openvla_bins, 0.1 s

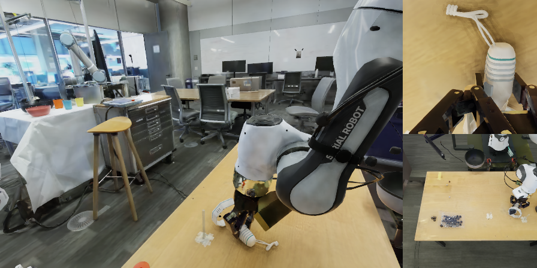R 114 274 557, -4 89 46, -82 23 -53, 36. Camera 469, -5 -94 -33

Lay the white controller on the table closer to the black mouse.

128 128 128 128 128 128 0
